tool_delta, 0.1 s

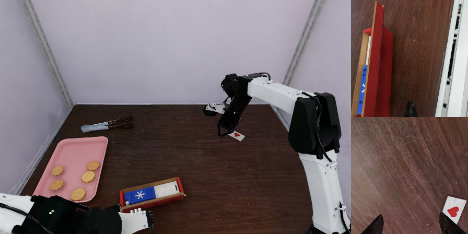R 199 565 600, -22 97 11, 45 0 89, 65. L -108 574 227, 55 72 42, 23 35 -91, 0. Camera 665, 0 64 77, 100 0 0

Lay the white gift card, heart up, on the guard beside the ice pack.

R476536500500494510501 L500500500500500500500
